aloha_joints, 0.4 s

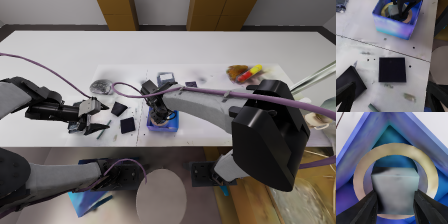R joints 44 105 70 -45 1 8, 266 20 60, 13 11 -99, 58 -81 -1, 41. L joints 35 91 64 -81 41 117, 231 257 150, 17 -68 -72, -97 -25 1, 89. Camera 53 -6 550, 44 -3 -90, -3 -100 2
[0.605, 1.597, 1.111, -1.419, 0.711, 2.044, 1.00, 0.760, 1.834, 1.222, -0.788, 0.011, 0.135, 0.46]

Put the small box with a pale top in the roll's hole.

[0.606, 1.597, 1.111, -1.419, 0.711, 2.044, 1.00, 0.761, 1.921, 1.269, -0.803, 0.014, 0.136, 0.40]
